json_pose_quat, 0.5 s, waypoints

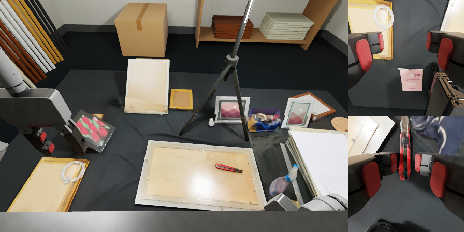R 252 -438 31, 0 0 -100, -82 -57 0, 52. L 481 430 379, -4 2 -100, -2 -100 -2, 106. Base. Camera 137 1 964, 67 -1 -74, -1 -100 0
{"right": {"position": [0.252, -0.438, 0.031], "rotation": [0.001, 0.885, -0.466, 0.002], "gripper": 0.052}, "left": {"position": [0.481, 0.430, 0.379], "rotation": [0.011, -1.000, 0.010, 0.021], "gripper": 0.106}, "base": [0.000, 0.000, 0.000]}

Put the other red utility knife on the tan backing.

{"right": {"position": [0.252, -0.438, 0.017], "gripper": 0.057}, "left": {"position": [0.482, 0.430, 0.378]}, "base": [0.000, 0.000, -0.001]}
